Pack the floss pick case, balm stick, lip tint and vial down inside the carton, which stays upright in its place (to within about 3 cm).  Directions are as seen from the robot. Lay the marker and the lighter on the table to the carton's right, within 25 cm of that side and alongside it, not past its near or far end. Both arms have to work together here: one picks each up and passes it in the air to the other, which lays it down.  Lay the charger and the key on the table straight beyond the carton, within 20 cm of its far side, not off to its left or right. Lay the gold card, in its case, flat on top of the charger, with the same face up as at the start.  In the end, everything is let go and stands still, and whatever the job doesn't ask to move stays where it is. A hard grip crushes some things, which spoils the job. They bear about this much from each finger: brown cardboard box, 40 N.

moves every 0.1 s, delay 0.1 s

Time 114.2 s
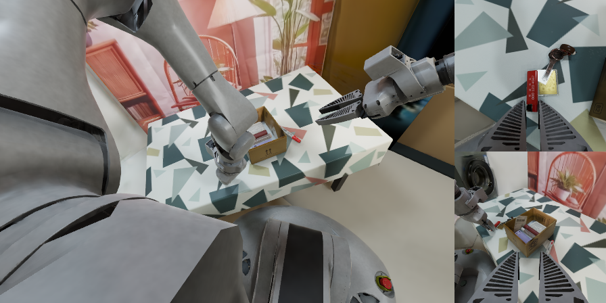C551 R545609351432564536546499589040e618566242 L462658333479595521573501569023e463497330 E525554

L501499502500500500490
L501499501500500500495
L500500499500500500495
L500494499500500500495
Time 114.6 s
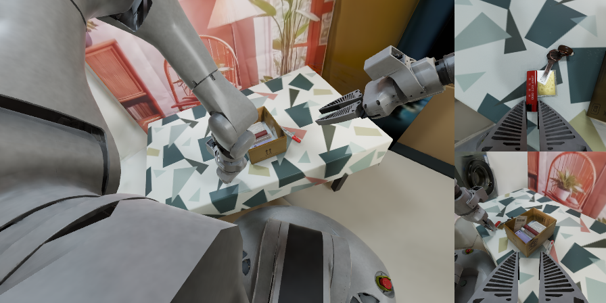C551 R545609351432564536546499589040e618566242 L462658334479595522573501569021e462496330 E525554

L500488500500500500505
L499484500
L499484499
L499490498
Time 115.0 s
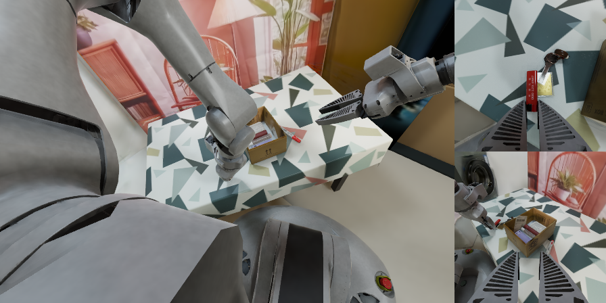C551 R545609351432564536546499589040e618566242 L463653335479595523573500568021e462493329 E525554

L498496498
L498499497e494501501
L498500496e494501501
L499500498
